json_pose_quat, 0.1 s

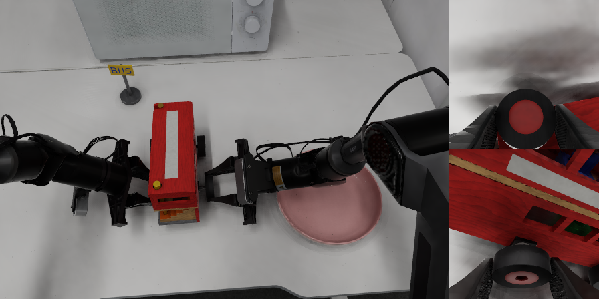R 330 -55 35, 14 87 -47, 95 2 31, 45. L 328 69 40, 9 -63 -77, 100 1 10, 45. Camera 0 -54 693, 53 -4 -85, -7 -100 0
{"right": {"position": [0.330, -0.055, 0.035], "rotation": [0.260, -0.542, -0.664, -0.445], "gripper": 0.045}, "left": {"position": [0.328, 0.069, 0.040], "rotation": [0.269, 0.673, 0.659, -0.200], "gripper": 0.045}}

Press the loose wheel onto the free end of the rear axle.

{"right": {"position": [0.330, -0.047, 0.036], "rotation": [0.260, -0.544, -0.663, -0.444], "gripper": 0.035}, "left": {"position": [0.327, 0.069, 0.040], "rotation": [0.272, 0.674, 0.657, -0.202], "gripper": 0.035}}
